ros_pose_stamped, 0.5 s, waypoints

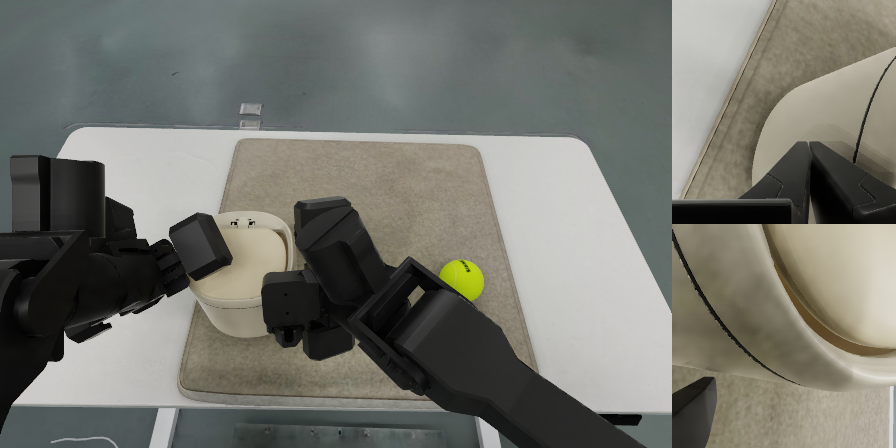R 326 108 135, 60 50 -63, 68 10 73, 70. L 290 259 151, 53 -8 -85, 41 -85 34, 1. Camera 98 58 576, 55 2 -83, 7 -100 2
right_pose: {position: {x: 0.3256, y: 0.1084, z: 0.1348}, orientation: {x: 0.522, y: 0.735, z: 0.418, w: 0.109}}
right_gripper: {position: 0.0701}
left_pose: {position: {x: 0.2897, y: 0.2588, z: 0.1514}, orientation: {x: 0.927, y: 0.254, z: 0.253, w: 0.113}}
left_gripper: {position: 0.0005}

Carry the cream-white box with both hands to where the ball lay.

right_pose: {position: {x: 0.3011, y: 0.1312, z: 0.1379}, orientation: {x: 0.515, y: 0.735, z: 0.432, w: 0.087}}
right_gripper: {position: 0.0700}
left_pose: {position: {x: 0.2695, y: 0.2738, z: 0.1511}, orientation: {x: 0.928, y: 0.247, z: 0.251, w: 0.119}}
left_gripper: {position: 0.0000}
